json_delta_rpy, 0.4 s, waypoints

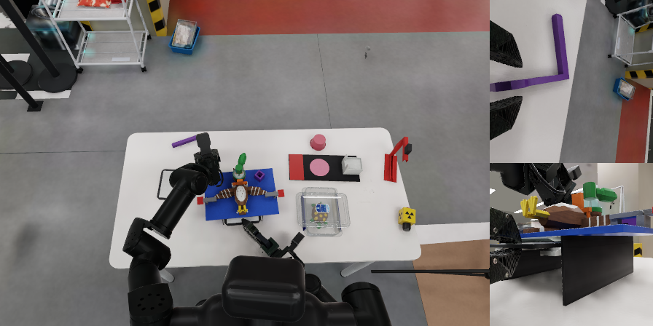R 369 30 62, 76 65 -4, -5 0 -100, 6. L 675 181 63, 70 16 -70, 22 -98 0, 39. Camera 1 41 1280, 45 -2 -89, -3 -100 1

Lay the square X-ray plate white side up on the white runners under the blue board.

{"right": {"position": {"x": 1.2, "y": -0.2, "z": 1.9}, "rotation": {"roll": -0.3, "pitch": -0.5, "yaw": -0.2}, "grip": 0.18}, "left": {"position": {"x": 16.9, "y": 4.1, "z": -25.6}, "rotation": {"roll": 0.0, "pitch": 0.1, "yaw": 0.1}}}
